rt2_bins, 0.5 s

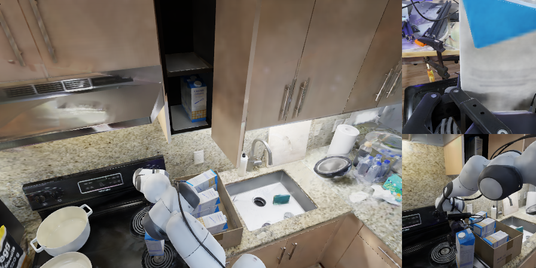R 381 272 163, -93 11 -36, 10 99 3, 66. Camera -253 157 1198, 81 -15 -57, -18 -98 -1

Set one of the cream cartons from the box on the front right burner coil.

0 128 128 104 127 128 128 174
